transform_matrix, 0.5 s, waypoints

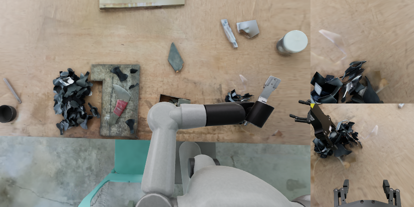R 299 -402 134, 39 58 -71, 82 -57 -3, 69. L 300 -215 62, 8 -33 -94, -48 -84 26, 59. Camera 301 192 855, 4 8 -100, -1 -100 -8
right matrix: 0.426 0.818 0.385 0.299 0.575 -0.574 0.583 -0.402 0.699 -0.027 -0.715 0.134; gripper: 0.069
left matrix: 0.875 -0.478 0.078 0.300 -0.429 -0.840 -0.332 -0.215 0.225 0.257 -0.940 0.062; gripper: 0.059

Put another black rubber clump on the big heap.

right matrix: 0.426 0.818 0.386 0.299 0.575 -0.574 0.583 -0.402 0.699 -0.027 -0.715 0.134
left matrix: 0.875 -0.478 0.074 0.300 -0.430 -0.838 -0.335 -0.216 0.222 0.261 -0.940 0.057; gripper: 0.043
